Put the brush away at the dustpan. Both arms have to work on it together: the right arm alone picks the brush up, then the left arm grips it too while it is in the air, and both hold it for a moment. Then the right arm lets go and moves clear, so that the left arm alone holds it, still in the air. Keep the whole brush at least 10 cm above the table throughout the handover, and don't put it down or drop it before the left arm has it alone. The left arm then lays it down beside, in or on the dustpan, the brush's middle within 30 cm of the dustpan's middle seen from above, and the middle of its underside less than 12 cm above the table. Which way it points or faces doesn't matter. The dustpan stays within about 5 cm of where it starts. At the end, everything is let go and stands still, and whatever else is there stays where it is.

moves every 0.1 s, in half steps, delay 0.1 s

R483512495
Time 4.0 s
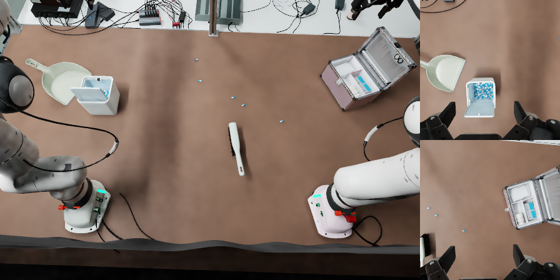C566 R635658430501600505600499509090e635617311 L382670451498600504600502497090e372620332

R467526490
R440546481
R430554476
R417566471
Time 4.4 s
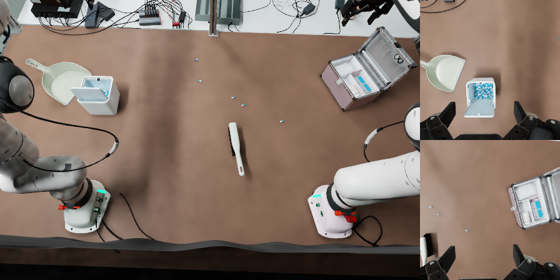C566 R626665428501600505600499509090e634616308 L382670451498600504600502497090e372620332

R411572471
R407576466
R409572462503500500500
R413570457
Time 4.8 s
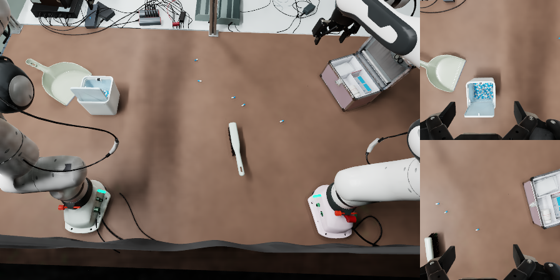C566 R607680421501600505600499509090e633616302 L382670451498600504600502497090e372620332

R414570455
R416572451503500500500
R416572451
R420570443502498503500
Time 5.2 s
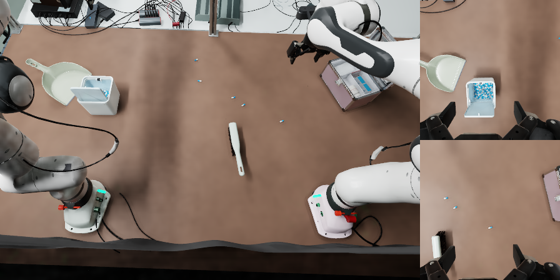C566 R589695411501600506599498510090e631616296 L382670451498600504600502497090e372620332

R420568440
R425568437
R424568432
R428566427
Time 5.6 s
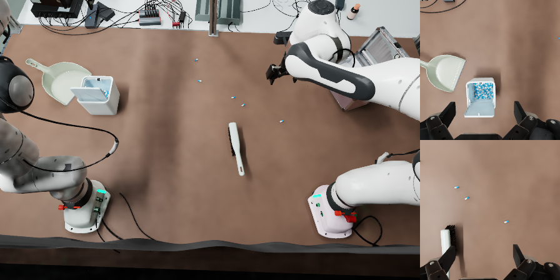C566 R572710398500600506599499511090e630616292 L382670451498600504600502497090e372620332

R434564425503500500500
R436560421
R438560417
R442558413
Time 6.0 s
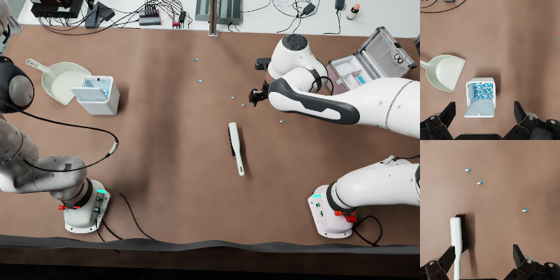C566 R557724382500600507599499511090e629616290 L382670451498600504600502497090e372620332

R445558411504500502500
R449556405
R454554402
R459548402
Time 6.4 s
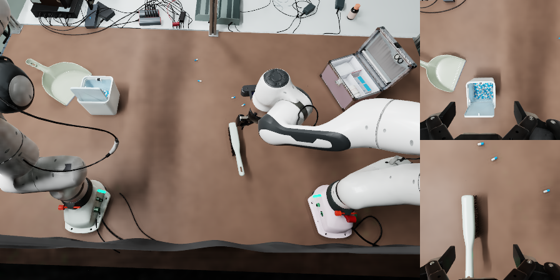C566 R546736362500600508599499512090e628617287 L382670451498600504600502497090e372620332

R462546406
R469540418
R476534430
R483524450
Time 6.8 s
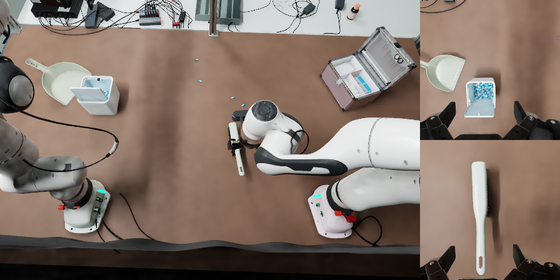C566 R538745343500600508599499512090e627617285 L382670451498600504600502497090e372620332

R486518460
R492508481
R496502495
hold
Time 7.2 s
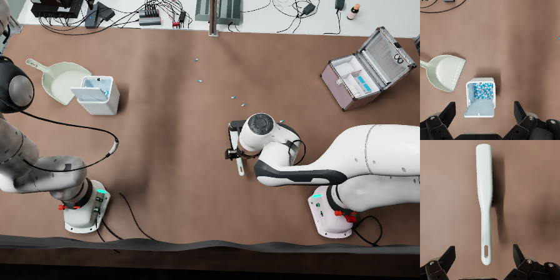C566 R536748336500600509599499512090e626617285 L382670451498600504600502497090e372620332

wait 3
R499524498500498500493
R498546497500498500493
R498568501500500500487
R499568506501502502493
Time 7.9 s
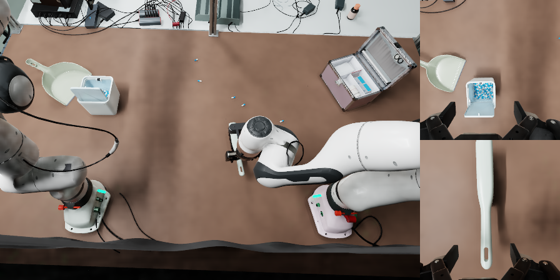C566 R536754335499600508599500512082e623617290 L382670451498600504600502497090e372620332

R498558507501500502487
R498548504503500500493
R498534504502500499487
R498526504502500499493
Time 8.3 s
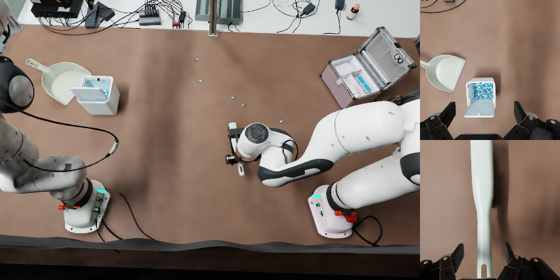C566 R536766336499600508599500512067e617618303 L382670451498600504600502497090e372620332

R498512501500500500460
R498502501501500502460
R500496500500500500460
R503498500502500499460
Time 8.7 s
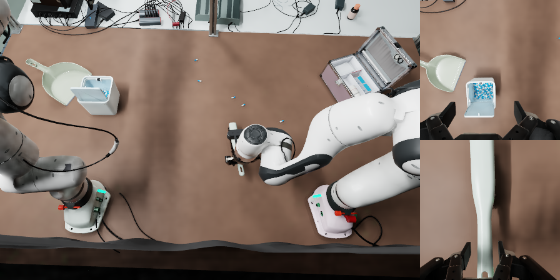C566 R535768337499600508599500512042e615619308 L382670451498600504600502497090e372620332

R503498500502500499463
R502498499502500499473
R502498499500500500476
R500498500500500500476
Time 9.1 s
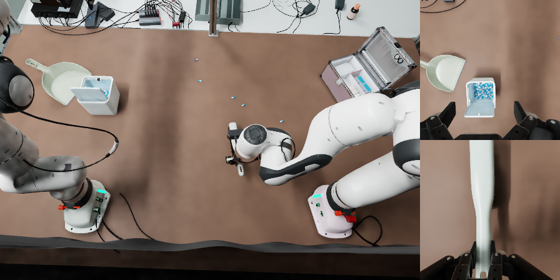C566 R536768337499600508599500512024e615619308 L382670451498600504600502497090e372620332

R500498500502500499476
hold
hold
hold
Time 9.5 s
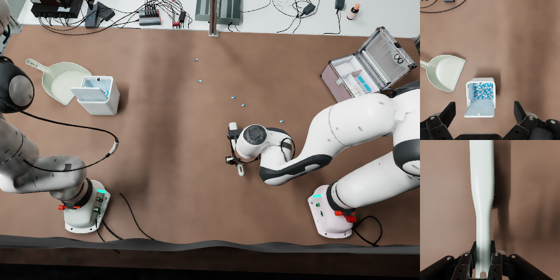C566 R536768337499600508599500511024e615619308 L382670451498600504600502497090e372620332

hold
hold
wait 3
R500482500 L515508490500498500500
R500462500 L531514481497496500500
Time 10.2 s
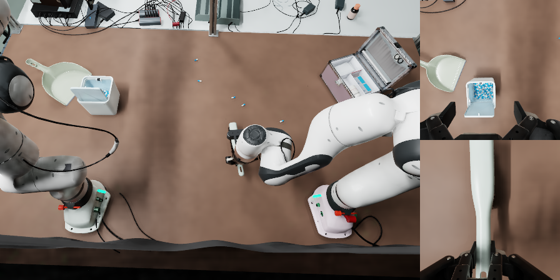C566 R536768337500600509599499511024e616618306 L382670451498600504600502497090e372620331

R492436503500496500490 L557526466496494498500
R484428505 L568530460496492498500
R459424519498494501490 L580540450493488498500
R442424533497490500490 L588542444490484497500
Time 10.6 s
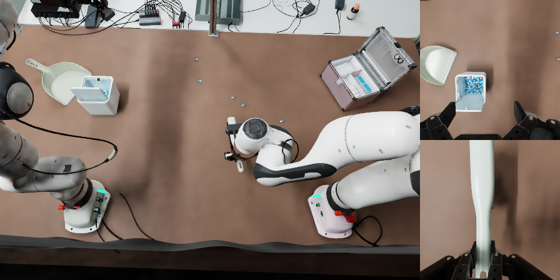C566 R533755338499600510599500514024e619617295 L394675444499600500600501503090e374619328

R419434546497486500490 L591544444490482497500
R407444553497486500490 L591542444490482497500
R396462558497486500490 L591544444489482496500
R396468558499484498490 L591544444489482496500
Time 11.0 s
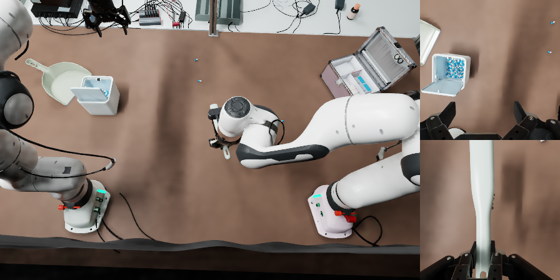C566 R515741347497600509597500524024e616618304 L414684432501600492599500516090e376618324

R393466555499484498490 L588548447489482496500
R394464553499486498490 L589548445488482497500
R398466554499486498490 L589548445490482497500
R399470553500488500490 L590550450490482497500
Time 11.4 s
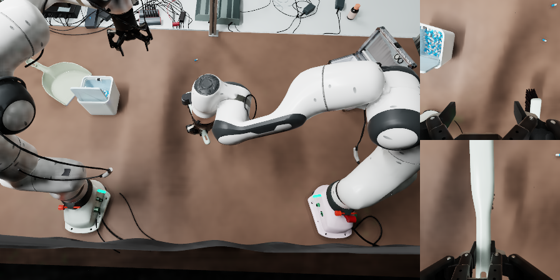C566 R493734359497600508594500535024e606626325 L433694420505598483596500529090e379618323

R415476547500490500490 L584554452492484496500
R427476539500492497490 L577554455492488496500
R447482529499494498490 L561552465493490498500
R457488523 L551548471494492499500
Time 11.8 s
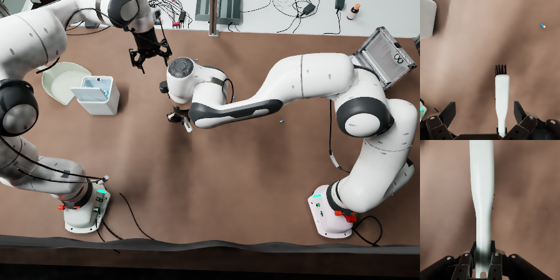C566 R477728368496600508591500541024e595636335 L450706410509597477592500539090e381619324

R480498513 L529542485
R492500503 L514538492
L503518498
L503504500
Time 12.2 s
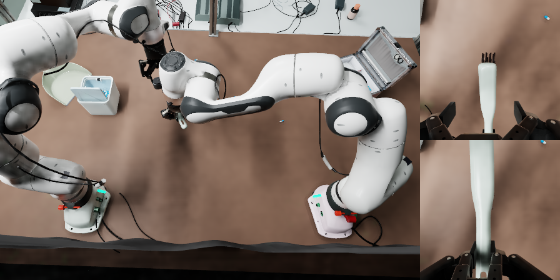C566 R472727370496600508591500541024e591640337 L456714406510596476591501541090e382619326

hold
hold
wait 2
L502520496500500500495
L504538492500500500495
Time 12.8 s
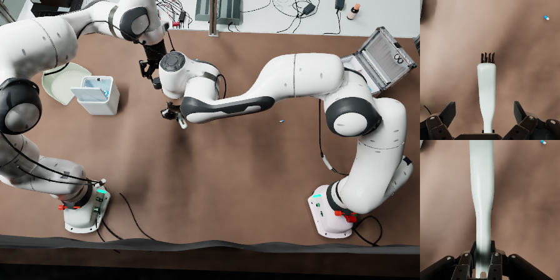C566 R473727371496600508591500542024e591640337 L456714406510596476591501541090e383619326

L507556489500500500492
L507558489
L505548491500500500492
L504540492502500499495
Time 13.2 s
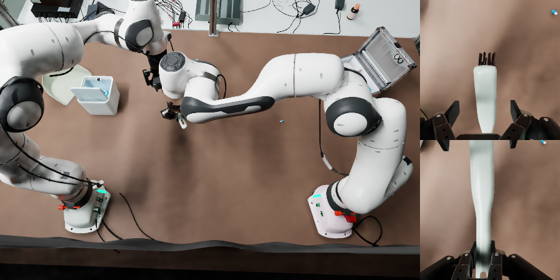C566 R473727370496600507591500542024e591640337 L457725404510596475591501541081e383620328

L503528495503500500491
L503522495503500500495
L502510499500500500460
L500504503500500500460
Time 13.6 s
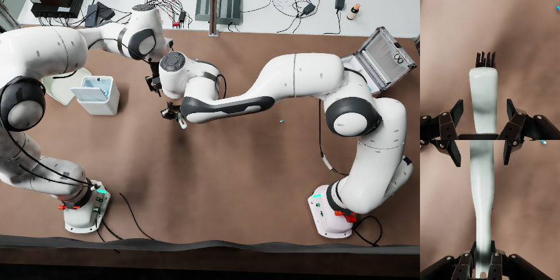C566 R472727370496600507591500542024e591640337 L458730402510596476591501541070e384620329

L500500503500500500460
L498500501500500500460
L497500500500500500460
L498500501500500500462
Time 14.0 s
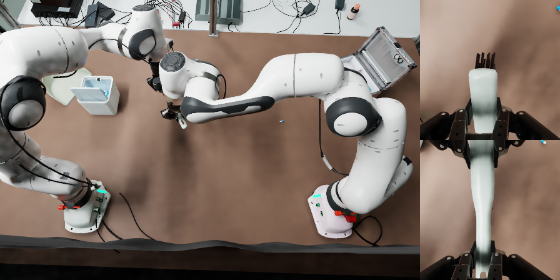C566 R473727370496600507591500542024e591640337 L458731403510596476591501541037e384620329

L498500501500500500463
L498500501500500500463
hold
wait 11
R502500499502500499537
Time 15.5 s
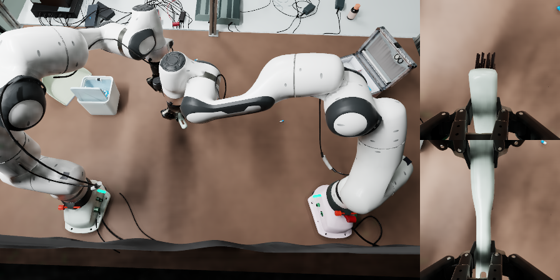C566 R472727371496600507591500542024e591640337 L458731403510596476591501541037e384620329

R502498499502500499537
R502498499500500500537
R500498503500500500528 L503500498
R500500503500500500519 L505498496
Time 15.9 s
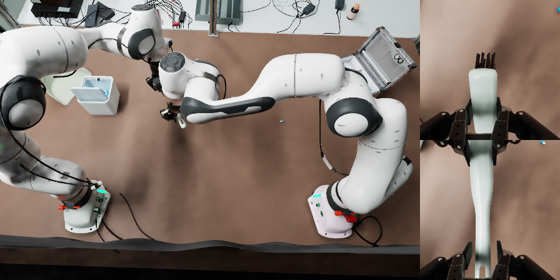C566 R473727370497600508591500542047e591640336 L458731403510596476591501541037e384620329

R498498501500498500509
R499480498500498500505
R500460500500500500505
R511434494500500500509
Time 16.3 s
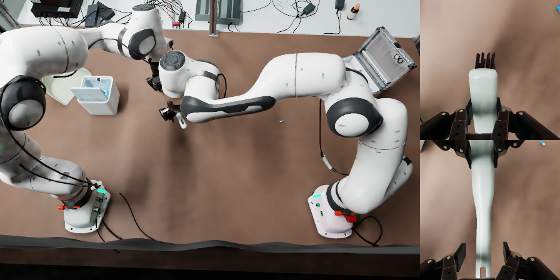C566 R473724370497600508591500542064e592639336 L458731403510596476591501541037e384620329

R518422491500500500505
R546418484500500500509
R566418484
R585430482500500500508
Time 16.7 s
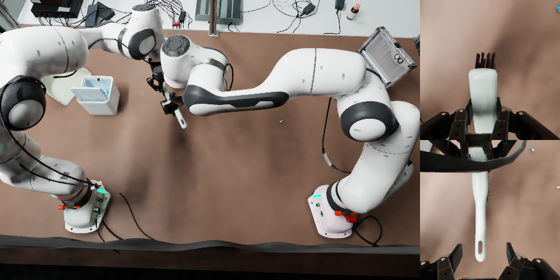C566 R479707368497600508591500542074e598632330 L458731403510596476591501541037e384620329

R586438481
R576452481498500501509
R565456485498498501505
R548468490498498501509
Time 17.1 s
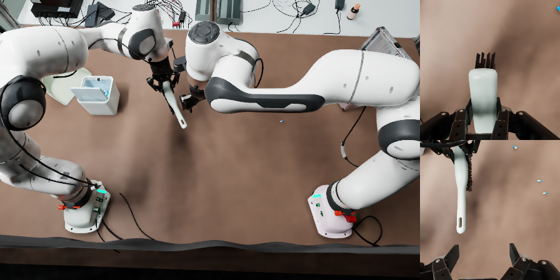C566 R496694364497600508591500542083e611621316 L458731403510596476591501541037e384620329

R539474492500500500505
R518488496
R504498499
R497504502
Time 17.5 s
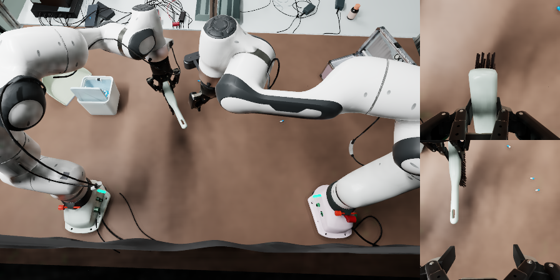C566 R503689362497600508591499542090e616618308 L458731403510596476591501541037e384620329

R495502504
R495500504
R497500502
R497500502
R497500502
R497500502
R497500502
R497500502
hold
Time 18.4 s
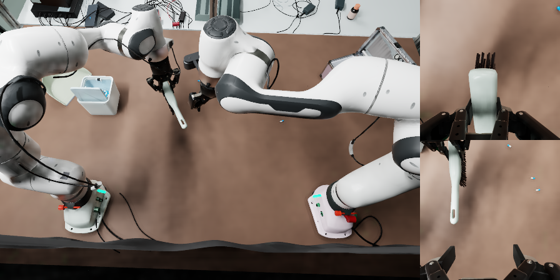C566 R503690362497600508591500542090e616618308 L458731403510596476591501541037e384620329

hold
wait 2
L492500519500504500490
L484500538500510500490
L473502569500516500490
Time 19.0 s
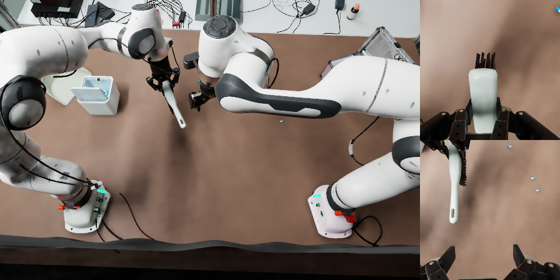C566 R503690362497600508591500542090e615619309 L457730405510596476592500539037e384621331

L470502585498522501490
L463500602498528501490
L459498610498534501490
L453500613498538501490
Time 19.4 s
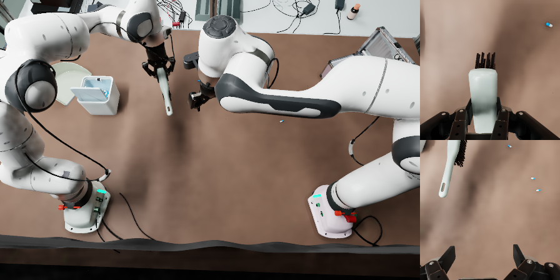C566 R503690362497600508591500542090e615619309 L450731423506597474598500521037e384627344

L448500609498540501490
L442500604500542500490
L434500600500542500490
L422504589498542501490
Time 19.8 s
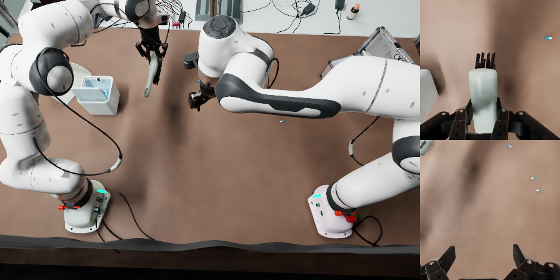C566 R503690362497600508591500542090e615619309 L438732445498597474599500490037e384639359

L416506581500544503490
L409508566501544502490
L405506557500542500490
L392510541500542500490
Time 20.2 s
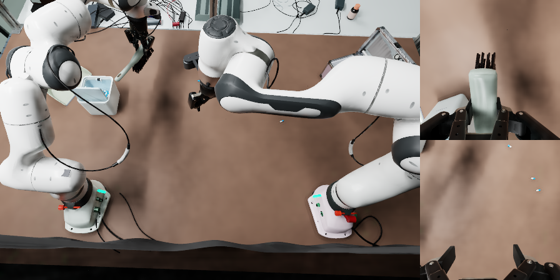C566 R503690362497600508591500542090e615619309 L419733461489597477591500457037e382648368

L387514535500542500490
L386522523500542500490
L385524519500542500490
L390542515500540500490
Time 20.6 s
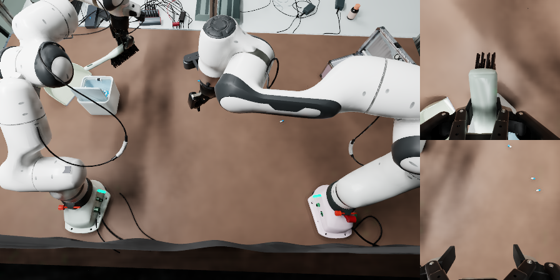C566 R503690362497600508591500542090e615619309 L396736467482596480572500431037e375647368

L399554513503536500490
L423570512503532500490
L441576508501528502490
L462578507500522500490
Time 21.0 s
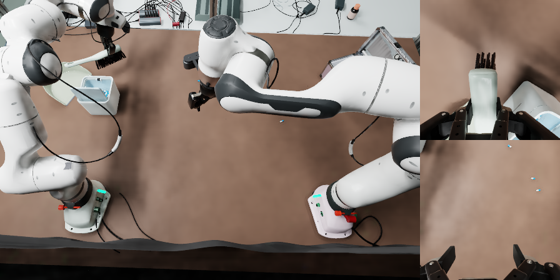C566 R503690362497600508591500542090e615619309 L376748470477596486551500414037e368646367

L476578508502518499490
L489568506502510499490
L494558502
L498548504
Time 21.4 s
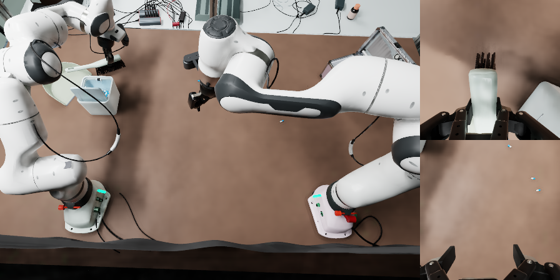C566 R503690362497600508591500542090e615619309 L372762470477597489542499409037e366649370

L498542504
L500530503
L500520503
L498508504
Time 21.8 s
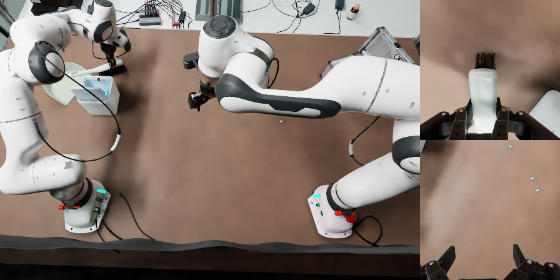C566 R503690362497600508591500542090e615619309 L372772470477597489542499409037e365653372

L498504504
L498502504
hold
hold
hold
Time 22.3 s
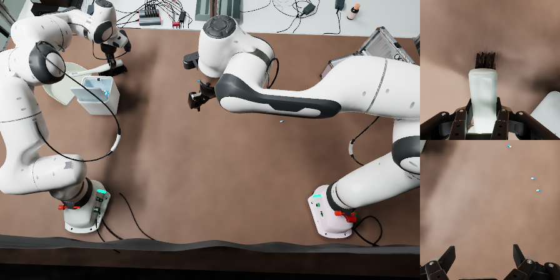C566 R503690362497600508591500542090e615619309 L371772470477597489542500409037e365654373

hold
hold
L500500500500502500535
L502498499500502500535
L502498499500500500535
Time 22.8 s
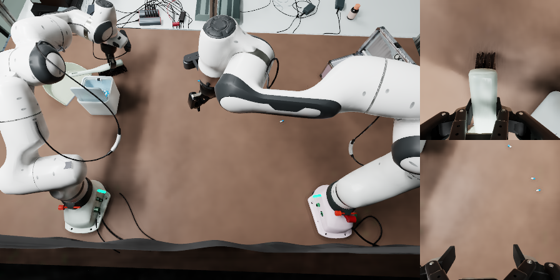C566 R503690362497600508591500542090e615619309 L371772471476597489542500409041e365654373

L502496499500500500527
L500496500500500500518
L500494500500500500508
L506476501500500500504
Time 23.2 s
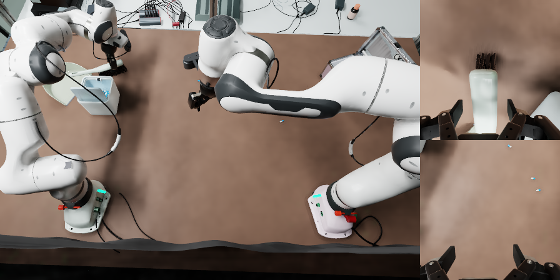C566 R503690362497600508591500542090e615619309 L372772471476597489542500409072e365653373

L510456503498500501505
L517426502498500501509
L522414506499500498505
L522412506499500498509
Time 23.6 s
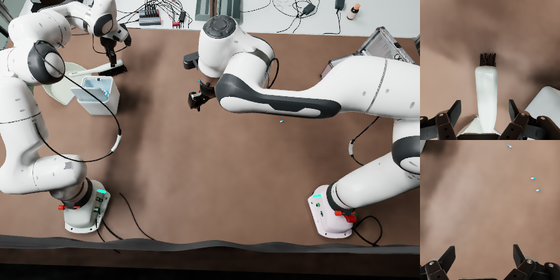C566 R503690362497600508591500542090e615619309 L374761472476596490542501409079e367651371

L518418504497500500505
L517436502497500500508
L514448502
L506474501
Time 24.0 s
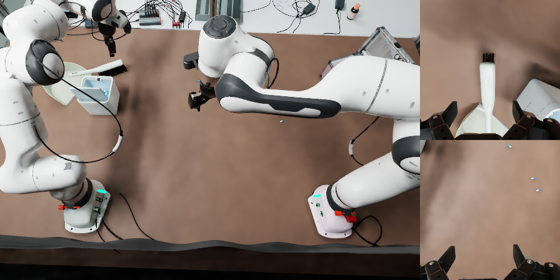C566 R503690362497600508591500542090e615619309 L378745474476596489542500409088e369648369

L502492499
L500504497
hold
hold
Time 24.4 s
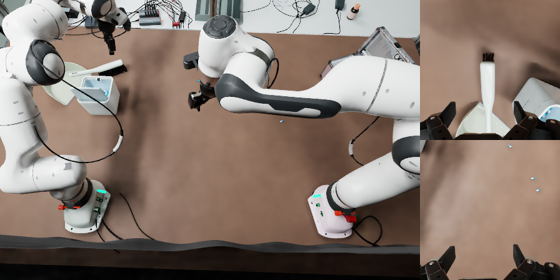C566 R503690362497600508591500542090e615619309 L378744474476596489542500409090e369648369

hold
hold
hold
hold
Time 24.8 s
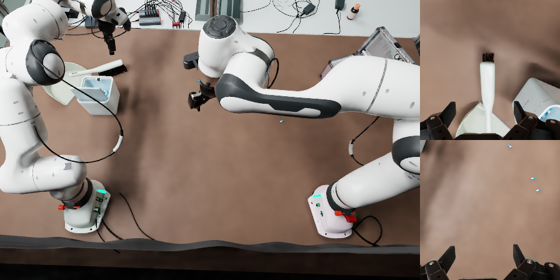C566 R503690362497600508591500542090e615619309 L378744474476596489542500409090e369648369

hold
hold
hold
hold
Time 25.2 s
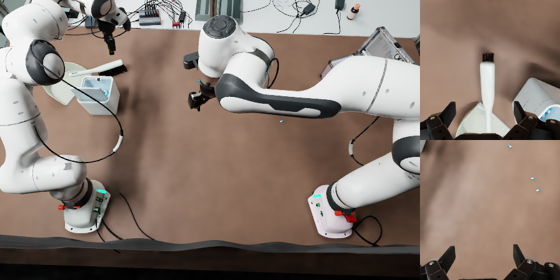C566 R503690362497600508591500542090e615619309 L378744474476597489542500409090e369647369

hold
hold
hold
